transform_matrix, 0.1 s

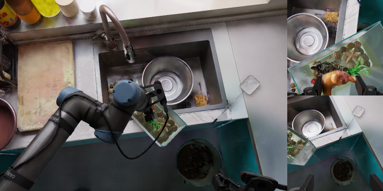R 377 -367 414, 48 0 -88, -1 -100 0, 88. L 570 -63 239, 12 -25 -96, -87 -49 2, 58. Camera 362 -83 1216, 24 5 -97, 21 -98 0
right matrix: 0.879 -0.009 0.476 0.377 -0.007 -1.000 -0.004 -0.367 0.476 0.000 -0.879 0.414; gripper: 0.088
left matrix: 0.477 -0.870 0.121 0.570 -0.835 -0.492 -0.247 -0.063 0.275 0.017 -0.961 0.239; gripper: 0.058

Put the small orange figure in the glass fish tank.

left matrix: 0.565 -0.814 0.136 0.553 -0.790 -0.581 -0.197 -0.108 0.240 0.004 -0.971 0.242; gripper: 0.017
